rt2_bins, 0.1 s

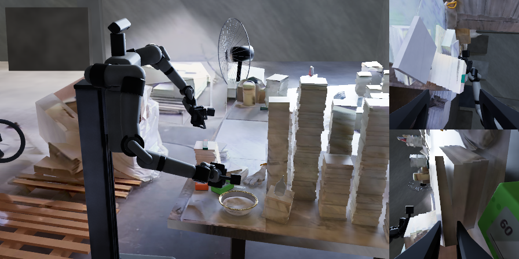R 438 -42 59, 33 90 -28, -9 -27 -96, 16. L 316 367 143, 55 -80 -25, 14 -21 97, 54. Camera 504 -1749 881, -11 93 -34, 99 11 0

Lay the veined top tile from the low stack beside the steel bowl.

0 128 128 128 128 128 128 255 128 128 128 128 128 128 102
